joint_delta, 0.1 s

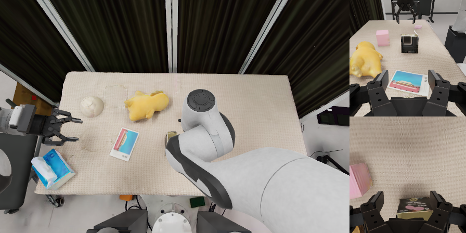R joints 12 2 12 -144 -3 146 75, 424 -60 136, 0 -2 -100, -100 6 0, 71. L joints 21 28 23 -116 -50 79 113, 419 383 177, 0 -93 -38, -100 0 0, 60. Camera 220 7 871, 36 0 -93, 3 -100 1

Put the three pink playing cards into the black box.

R481460484449535515441501 L500500500500500500500501
